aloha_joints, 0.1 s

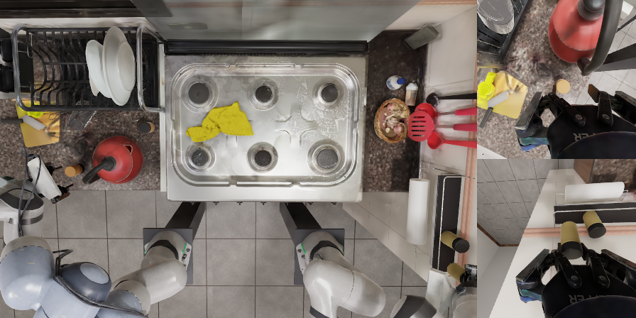R joints -25 -77 -24 -155 -49 96 57, 64 -622 435, -4 -49 -87, 100 -5 -1, 43. L joints 23 9 32 -137 -27 134 -44, 294 651 113, 13 -25 -96, -87 -50 2, 72. Camera 507 18 1372, -11 0 -99, 0 -100 0
[0.398, 0.161, 0.564, -2.398, -0.466, 2.344, -0.765, 0.81, -0.436, -1.337, -0.413, -2.697, -0.860, 1.672, 0.999, 0.49]

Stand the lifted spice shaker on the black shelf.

[0.407, 0.221, 0.554, -2.359, -0.515, 2.367, -0.729, 0.82, -0.430, -1.381, -0.460, -2.734, -0.889, 1.708, 0.953, 0.04]
